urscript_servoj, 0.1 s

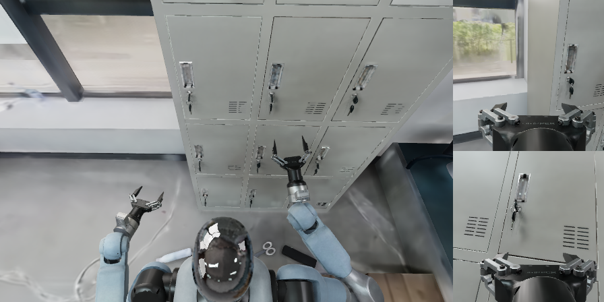R joints -55 37 30 140 47 -16 31, 508 -233 987, 93 13 35, 9 -99 13, 104. L joints 95 -62 -71 -135 -40 34 22, 418 330 708, 93 -25 -28, -26 -97 0, 104. Camera -101 -7 1778, 56 1 -83, 2 -100 0
servoj([-0.9626, 0.6414, 0.5301, 2.4357, 0.8146, -0.2719, 0.5487]) # right
rq_move(0) # right
servoj([1.6621, -1.0785, -1.2364, -2.3508, -0.7053, 0.5952, 0.3775]) # left
rq_move(0) # left

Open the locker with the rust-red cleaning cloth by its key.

servoj([-0.6314, 0.7471, 0.2783, 2.3952, 0.7320, -0.3891, 0.6487]) # right
